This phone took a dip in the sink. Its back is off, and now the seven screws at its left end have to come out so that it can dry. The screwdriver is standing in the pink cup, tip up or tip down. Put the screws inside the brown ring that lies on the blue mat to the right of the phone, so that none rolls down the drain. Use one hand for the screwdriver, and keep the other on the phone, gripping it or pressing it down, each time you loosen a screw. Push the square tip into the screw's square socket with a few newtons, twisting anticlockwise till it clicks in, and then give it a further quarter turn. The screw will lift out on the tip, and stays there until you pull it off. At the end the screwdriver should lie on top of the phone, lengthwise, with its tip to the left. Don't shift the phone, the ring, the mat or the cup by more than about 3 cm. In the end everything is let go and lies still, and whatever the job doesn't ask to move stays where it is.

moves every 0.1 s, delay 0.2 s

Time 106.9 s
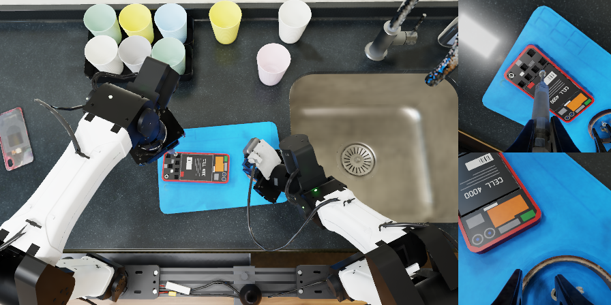C575 R508715299438571533552505585025 L464686305506599508582490556014

R518469510513493508500 L530494504498513494490
R511474511514492507500 L535494504498515493490
R510480511512492507500 L542494505498518492490
R509482511511494506500 L540494503498517493490
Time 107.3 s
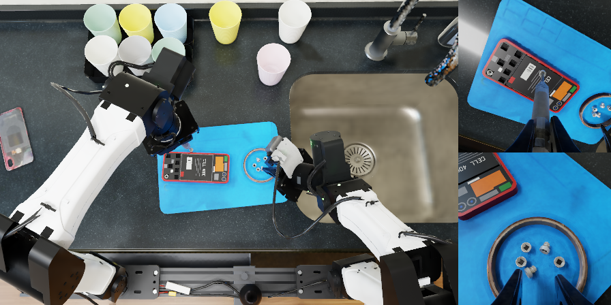C575 R518714299437570533552507585025 L472686308512599506588487545014

R500487511510494506500 L542495501497518492490
R493490511510495505500 L545495500497519491490
R493490512509496505500 L541495500498517492490
R494486511508497505500 L543497497497518491490
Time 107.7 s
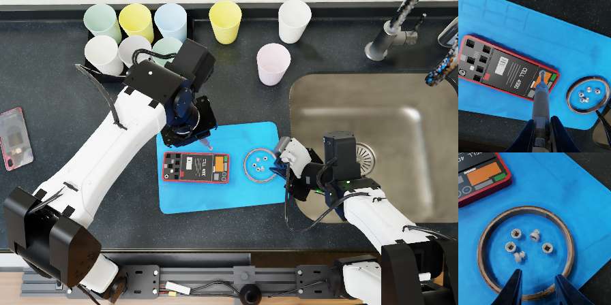C575 R522716299435568533550506587025 L483687311518598500594483531014

R495483511508497505500 L546497496497519491490
R496483511508498504500 L542497496497517491490
R496483511508498504500 L539500493497516492490
R496483511508498504500 L535500492498515492490
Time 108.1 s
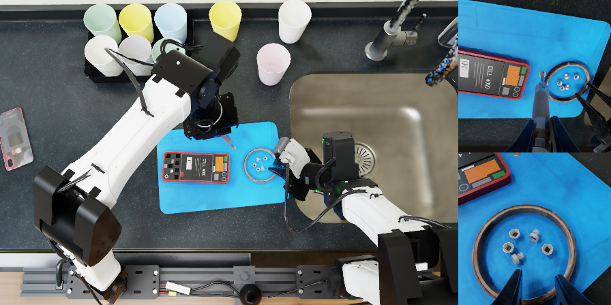C575 R522717300434567533549505587025 L494688312524597494596477515014

R496484509507498504500 L534499492498514493490
R497486508506498503500 L531499492498513493490
R498488507505499502500 L524497494499509494490
R499490507504500501500 L520498492499508496490
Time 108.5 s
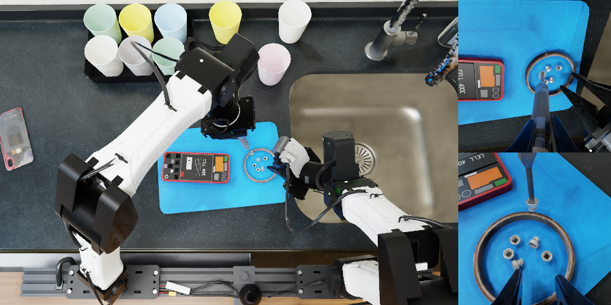C575 R521716300432565534547504588025 L503691311527595488596473503014

R500492507503500501500 L518498492499507497490
R500495506 L518500492499507497490
R500497504 L516501492499506497490
L516500493500506497490
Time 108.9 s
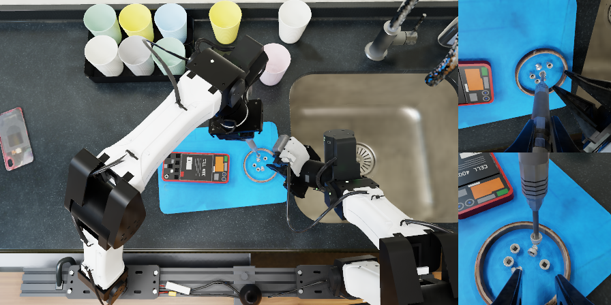C575 R520713301431563535546502589025 L506692310528595485596471498014

L517500493500506497490
L517501493500506497490
L515500494500505497490
L513497496500504497490
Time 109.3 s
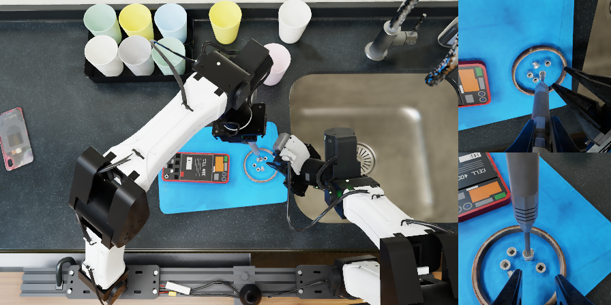C575 R520713302430562536546501589025 L508694309527595484596472494014

L511496496500503497490
L511496496500503497490
L511496496500502497490
L511495496500502497490
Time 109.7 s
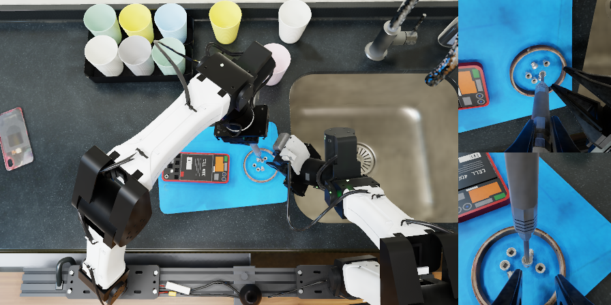C575 R520713302430562536546501589025 L508695308527595483596471492014

L510496497500502497490
L507496499
L503498500
hold
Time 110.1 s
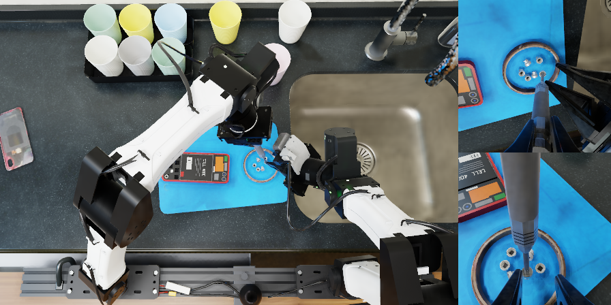C575 R520713302430562536546501589025 L511694307529594483595470491014

hold
hold
R496505502 L500500500508522496490
R492509504 L500500500515544492490
R492511503 L500500500521562490490
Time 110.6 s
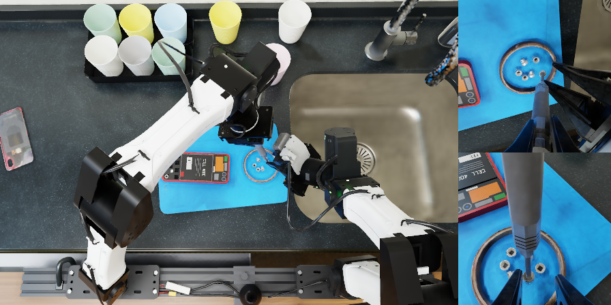C575 R520712302430562536546501589025 L511693307529594483594468489014

R493512499496501499500 L499500499524571488490
R496509498497502499495 L499500499518553491490
R498507498497502499495 L499500499511533495490
R499507496497501499500 L499500499505517498490
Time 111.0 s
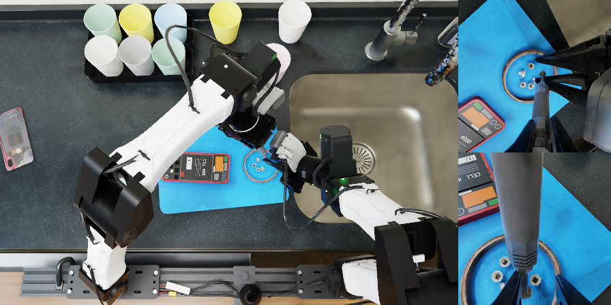C575 R518714304430561537546499589024 L512693308530594483570466437014

R499508495497501498500 L499500499503509499490
R499508495497501498500 L499501499501504500490
R499507495497501499500 L498501498
R500507496497501499486 L498501499
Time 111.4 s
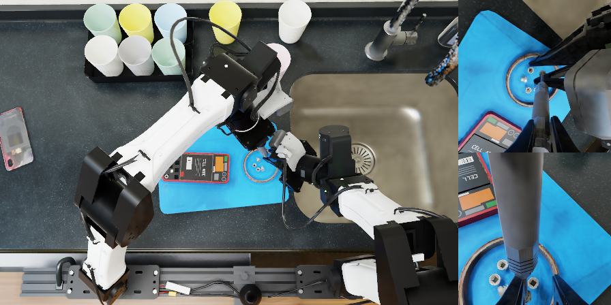C575 R518714305430561538547499588021 L512693308530594483554469422014

R500506496497500499486 L498501499
R500505496498500499495 L498501499
R501504497 L498500498
R501504497 L499500498
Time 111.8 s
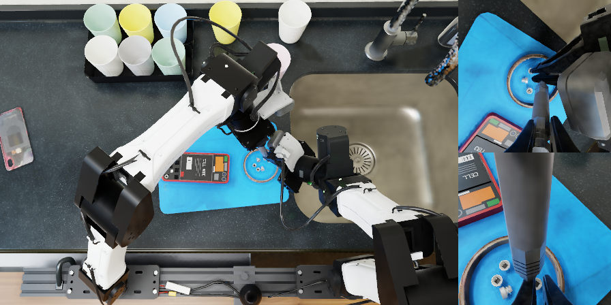C575 R518714305431562537547500588008 L512693308530594484553469421014

R501503497
R501503497 L499495499501500500490
R500502498 L499490499502500499490
L497484499503499498490
L496478499505499498490
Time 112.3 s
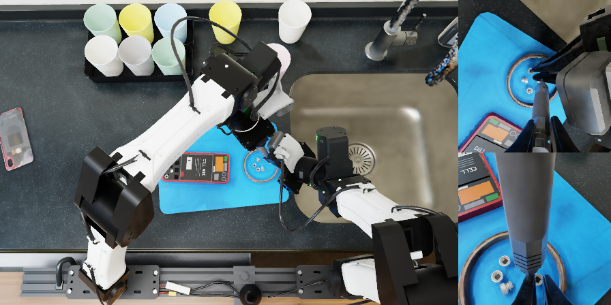C575 R518715304432563537548500588008 L512693308530594484553469421014

L494472499506499497490
L493467499508499497490
R499498500500500501519 L481472497511506499490
R499498500500500501519 L470479496513513502490
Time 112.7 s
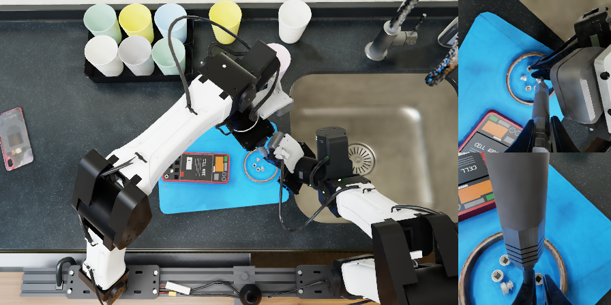C575 R518716304432563537548500588008 L512692308531594484553470421014

R500498500500500501510 L460486494515519504490
L456489495516522505490
L453491496516524506490
L452492497516524507490
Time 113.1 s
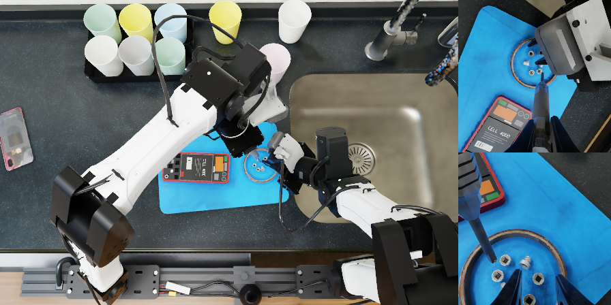C575 R518716304432563537548501588025 L505686304529595489541478412014

L453494496515525508490
L453495494514525509490
L453496493514525509490
L452497492513525509490
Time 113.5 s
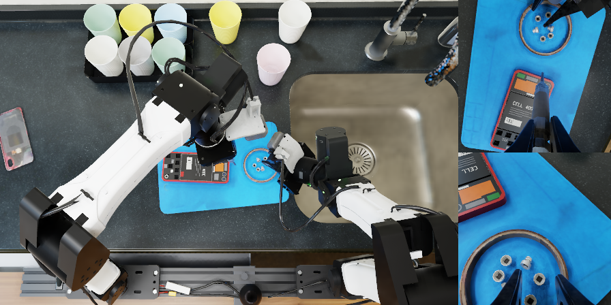C575 R518716304431563536547501588025 L493685301522598495519491402014

R489494499 L453498491512526510490
R479490498 L453499490511526510490
R467491498 L457502492509524510490
R463494500501503499500 L460503494508522509490
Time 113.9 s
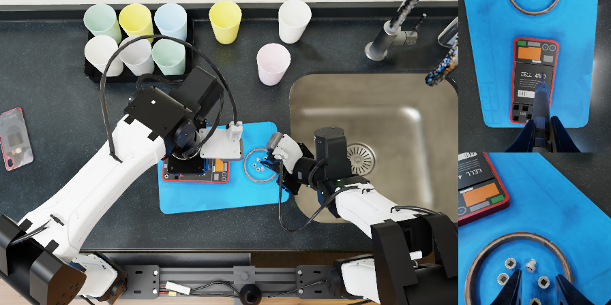C575 R516715303430563535546502589025 L480685297514599501494501400014

R465498502501505498500 L465503496506519508490
R467501504500506498500 L467505500504517507490
R469503506499507498500 L471506505503514506490
R471502509500507498500 L473507506502512506490
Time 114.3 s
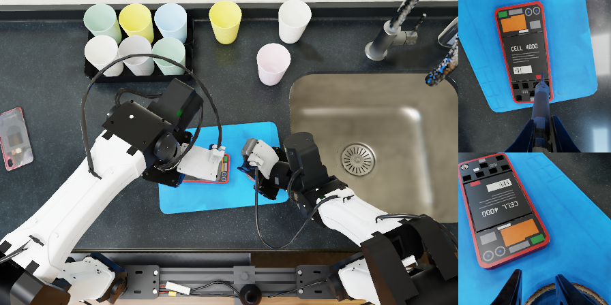C575 R502713299428561532542501591025 L470687295507600503472505404014

R477499512502507498500 L479505505502510504490
R482502513502507498500 L483507505501506503490
R485504512502506499500 L486508505500503503490
R486505511503505499500 L488509504500501503490
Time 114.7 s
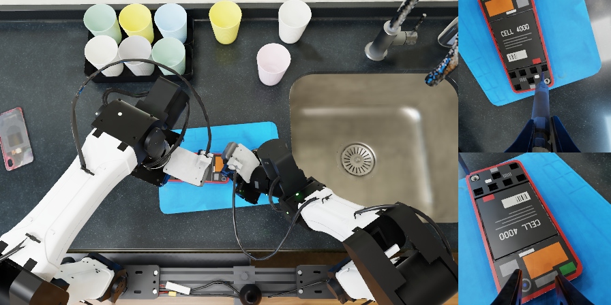C575 R493714297429563532543503590025 L464689295504600502461503408014

R490503511503504499500 L489509504
R493503511503504499500 L489510504499500503490
R495503512503503500500 L489511504499499503490
R496504511503503500500 L489511504499499503490
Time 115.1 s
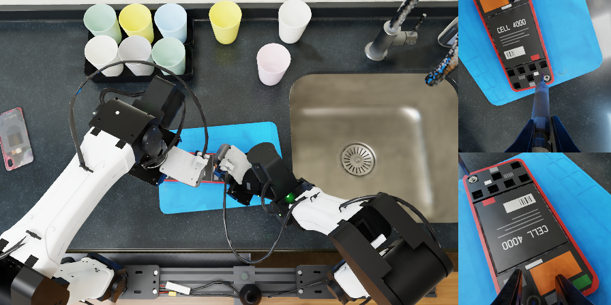C575 R490717297430564532544503590025 L463690296503600501458502409014

R497507509503503499500 L489510503499499503490
R498510508502503498500 L489509504499499503490
R499510506501502498500 L490508503499499503490
R501510504500502497500 L491507503
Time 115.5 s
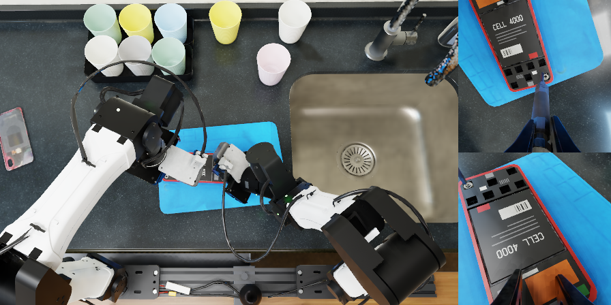C575 R489717299429561534545502589025 L462692296502600500458500409014

R502510503500502497500 L492506503
R502510503500503496500 L492505503
R502510503499503496500 L492504502
R502510503499502496500 L492504502
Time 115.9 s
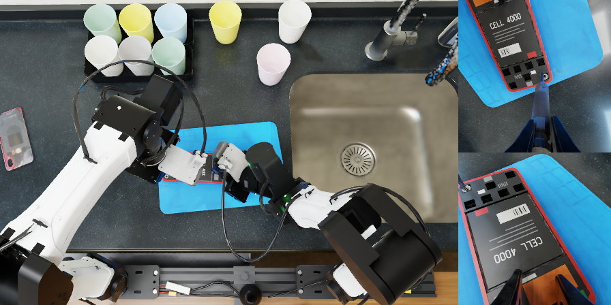C575 R488717300428560535545501589025 L461693297501600498458499409014

R503510503499502497500 L493503502
R504510501499502497500 L496502501
R504510500499502497500 L498501501
R505509499499502496500
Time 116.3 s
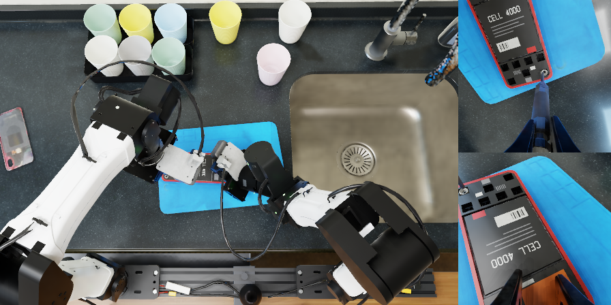C575 R488717300429560536545501589025 L460694297500600499459499409014

R505509499498502496500
R505509500499502497500
R504508500499502497500
R505509499498502496500
R505509499498502496500 L500502500
R504508500499502497500 L500504500499500500490
R504508500499502497500 L500506499497500501490
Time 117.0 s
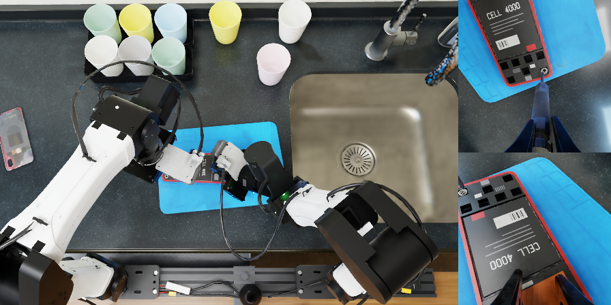C575 R487717301428560536545501589025 L459694297499600499459499409014

R505508500499502497500 L500506498497500501490
R505509499498502496500 L500507498497500501490
R505509499498502496500 L500508498496500502490
R504508500499502497500 L499510498496492503490
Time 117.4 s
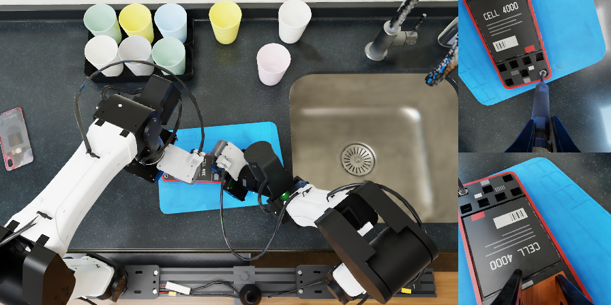C575 R487717301428560536545501589025 L459696297499600497459497409014

R504508500499502497500 L499511497496484503490
R505508500499502497500 L499510497496462504490
R505509499498502497500 L499510497497444505490
R505509499498502496500 L499510497497430506490
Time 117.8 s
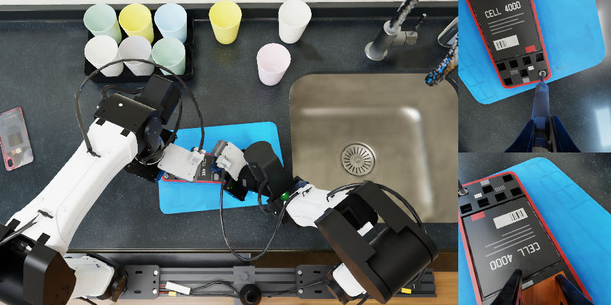C575 R487717301428560536545500589025 L459696297499600496467496406014

R505509499498502496500 L499510497497423506490
R504508500499502497500 L499510497498420506490
R504508500499502497500 L499510497498418506490
R505508500499502497500 L499510496498418506490
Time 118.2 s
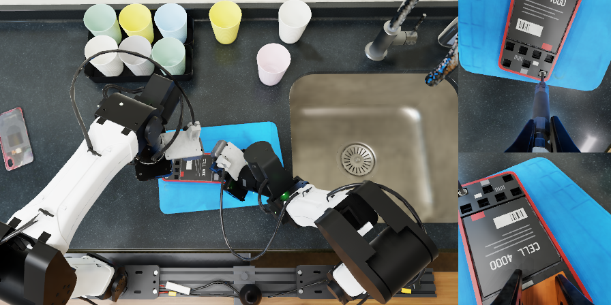C575 R487717301428560536545500589025 L459696297498600496519497402014

R505509499498502497500 L500509496498417506490
R505509499498502496500 L499510495498432505490
R505509499498502496500 L499510495497446504490
R504508500499502497500 L499510494497443505490
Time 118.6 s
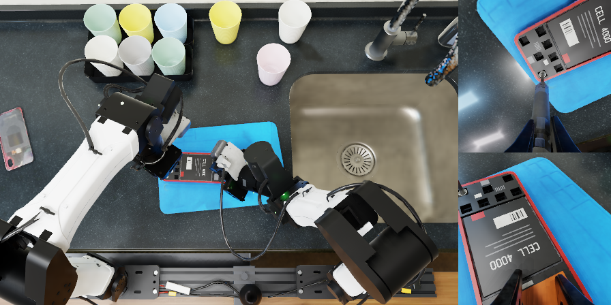C575 R487717301428560536545500589025 L459696297498600496587500451014

R504508500499502497500 L499510494497434505490
R505508500499502497500 L499510494498425506490
R505509499498502497500 L499510494498421506490
R505509499498502496500 L499510494498419506490
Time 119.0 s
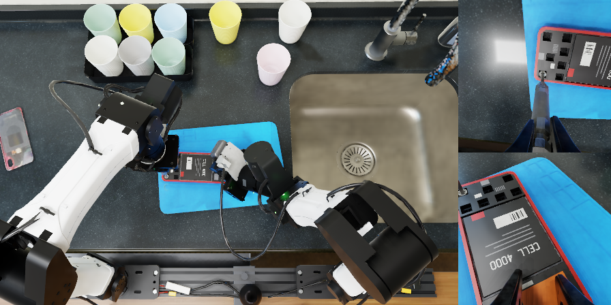C575 R487717301428560536545500589025 L459696297498600495600503507014

R505509499498502496500 L500510494498418506490
R504508500499502497500 L500510494498417506490
R504508500499502497500 L500510494498417506490
R505508500499502497500 L500502496501440502490
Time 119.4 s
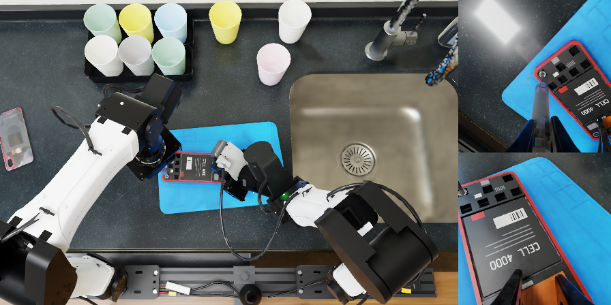C575 R487717301428560536545500589025 L459696297498600495567505574014

R505509499498502497500 L501493498504463499490
R505509499498502496500 L501485498507481497490
R505509499498502496500 L501478499510490495490
R504508500499502497500 L501467499514494494490
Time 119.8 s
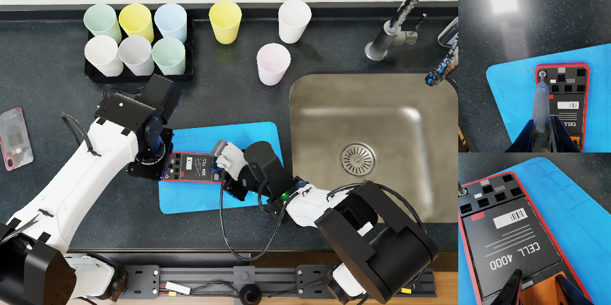C575 R487717301428560536545500589025 L459696296498600495518505598014

R504508500499502497500 L501462498516496493490
R505495500499502497500 L501472497512521497490
R505483499498502496500 L501484498509545502490
R514476499500502498500 L501493498506565508490
